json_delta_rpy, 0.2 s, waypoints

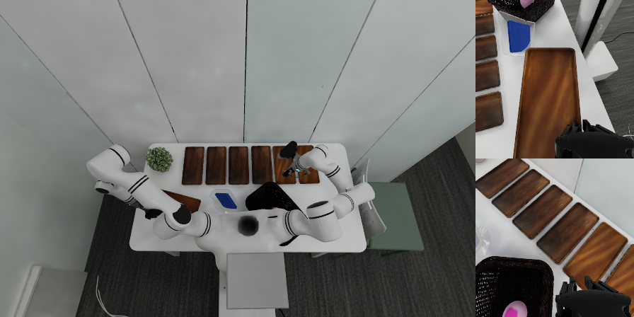R 323 -206 171, 22 21 -95, 69 -72 0, 17. L 122 401 176, -10 -32 -94, -96 27 1, 6. Camera -186 23 1305, 46 1 -89, -1 -100 -2

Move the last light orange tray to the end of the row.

{"right": {"position": {"x": -7.1, "y": 9.0, "z": 9.5}, "rotation": {"roll": 0.0, "pitch": 0.1, "yaw": 3.8}}, "left": {"position": {"x": 7.0, "y": -7.8, "z": 20.0}, "rotation": {"roll": -0.2, "pitch": -0.4, "yaw": -0.2}, "grip": 0.00}}
